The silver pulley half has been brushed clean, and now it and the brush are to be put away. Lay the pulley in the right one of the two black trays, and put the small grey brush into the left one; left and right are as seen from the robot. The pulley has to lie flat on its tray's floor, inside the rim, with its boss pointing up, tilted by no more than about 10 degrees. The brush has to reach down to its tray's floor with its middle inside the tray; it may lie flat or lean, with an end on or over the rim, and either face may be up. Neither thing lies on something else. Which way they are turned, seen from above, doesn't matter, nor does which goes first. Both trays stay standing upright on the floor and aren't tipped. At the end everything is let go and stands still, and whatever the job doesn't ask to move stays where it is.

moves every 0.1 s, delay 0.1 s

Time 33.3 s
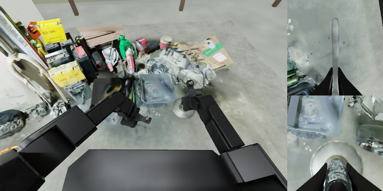C558 R558651332490587549598499521034e590602236 L491665306519598493466500406009e429590268

B519508500
B519508500
B518509500
B518509500
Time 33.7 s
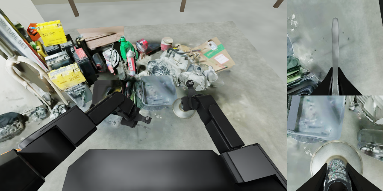C558 R558651332490587549598499521034e590602236 L491665306519598493466500406009e429590268

B518509500
B518509500
B518508500
B518508500
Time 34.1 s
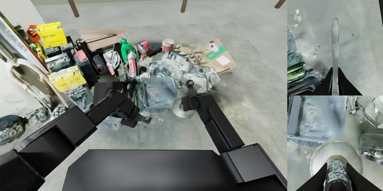C558 R558651332490587549598499521034e590602236 L491665306519598493466500406009e430590268

B518508500
B518508500
B518509500
B518509500
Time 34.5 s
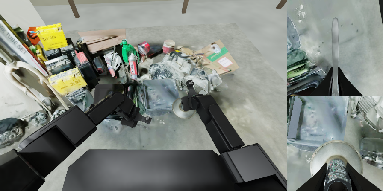C558 R558651332490587549598499521034e590602236 L491665306519598493466500406009e429590268

B518509500
B518509500
B518508500
B519508500
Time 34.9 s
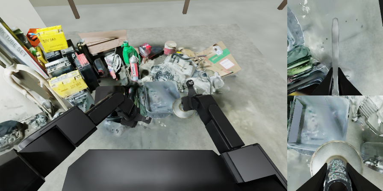C558 R558651332490587549598499521034e590602236 L491665306519598493466500406009e430590268

B519508500
B519509500
B518509500
B518509500
